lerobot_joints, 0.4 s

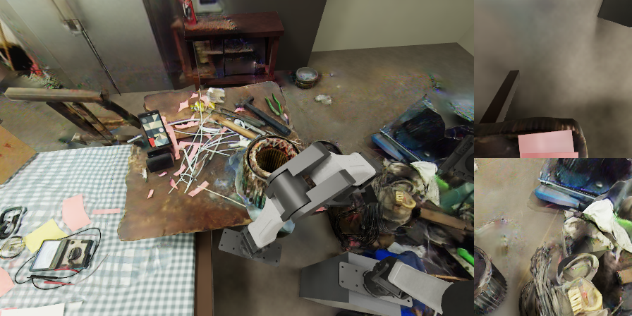R joints -21 70 67 -38 0 0, 310 -308 211, 70 -27 -66, -36 -93 1, 46. L joints -48 102 65 -55 0 25, 191 8 28, -2 1 -100, -96 -29 2, 13. Camera -122 191 728, 51 15 -84, 27 -96 -1
{"right_j1.pos": -21.3, "right_j2.pos": 69.9, "right_j3.pos": 67.0, "right_j4.pos": -38.2, "right_j5.pos": 0.2, "right_j6.pos": -0.2, "right_grip.pos": 63, "left_j1.pos": -47.5, "left_j2.pos": 101.7, "left_j3.pos": 65.4, "left_j4.pos": -54.7, "left_j5.pos": 0.4, "left_j6.pos": 25.5, "left_grip.pos": 17}

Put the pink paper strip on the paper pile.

{"right_j1.pos": -21.3, "right_j2.pos": 69.9, "right_j3.pos": 67.0, "right_j4.pos": -38.2, "right_j5.pos": 0.2, "right_j6.pos": -0.2, "right_grip.pos": 63, "left_j1.pos": -47.4, "left_j2.pos": 101.1, "left_j3.pos": 65.7, "left_j4.pos": -55.4, "left_j5.pos": 0.1, "left_j6.pos": 25.4, "left_grip.pos": 12}
